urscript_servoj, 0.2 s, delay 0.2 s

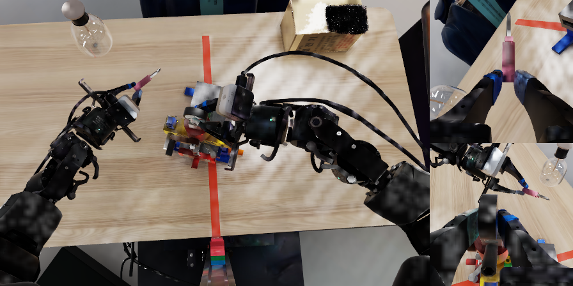R joints 46 43 -65 92 51 29 -11, 318 22 247, 27 90 -35, 96 -29 1, 14. L joints -35 -39 59 51 -11 -8 -25, 426 156 127, 78 -53 -34, -62 -54 -57, 12. Camera 154 1 750, 22 -2 -98, -5 -100 1
servoj([0.7944, 0.7541, -1.1386, 1.6135, 0.8891, 0.5058, -0.1837]) # right
rq_move(217) # right
servoj([-0.6123, -0.6808, 1.0368, 0.8920, -0.1871, -0.1347, -0.4287]) # left
rq_move(221) # left

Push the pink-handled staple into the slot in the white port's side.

rq_move(255) # right
servoj([-0.5958, -0.7397, 1.0524, 0.9525, -0.0444, 0.0792, -0.5930]) # left
rq_move(255) # left
